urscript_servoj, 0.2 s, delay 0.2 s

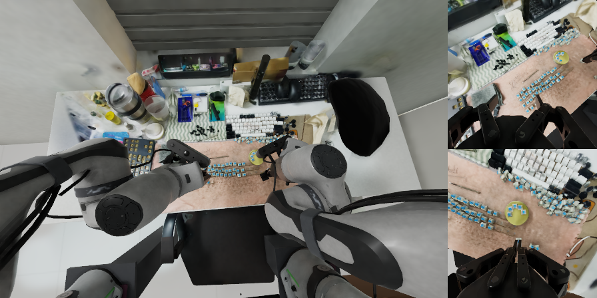R joints 14 12 -2 -162 2 174 -12, 357 -282 60, 3 0 -100, 37 -93 1, 5. L joints 122 -18 -155 -145 48 189 -52, 398 9 121, 33 -24 -91, -58 -82 1, 88. Camera 320 -65 714, 21 -5 -98, -7 -100 4
servoj([0.2519, 0.2013, -0.0268, -2.8218, 0.0334, 3.0454, -0.2064]) # right
rq_move(241) # right
servoj([2.1206, -0.3219, -2.7106, -2.5394, 0.8453, 3.3072, -0.8996]) # left
rq_move(0) # left

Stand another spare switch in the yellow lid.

servoj([0.2723, 0.3025, -0.0175, -2.6202, 0.0066, 2.9202, -0.2287]) # right
rq_move(254) # right
